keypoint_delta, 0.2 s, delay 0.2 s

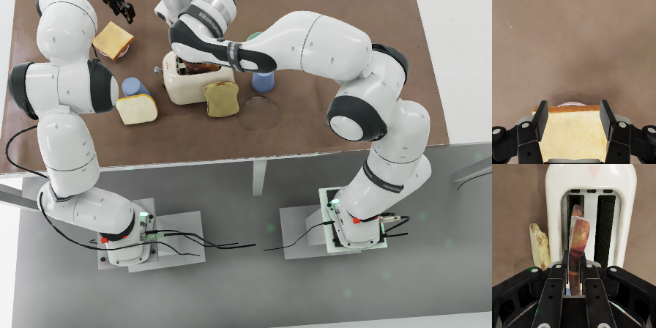R -157 938 599, 0 100 0, -15 0 99, 14. L -449 1052 844, 0 100 -1, 81 0 -59, 60. Camera 1145, -1 96 27, 100 1 0

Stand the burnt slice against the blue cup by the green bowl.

R493438498499500503500500494 L500500500500500500500500500
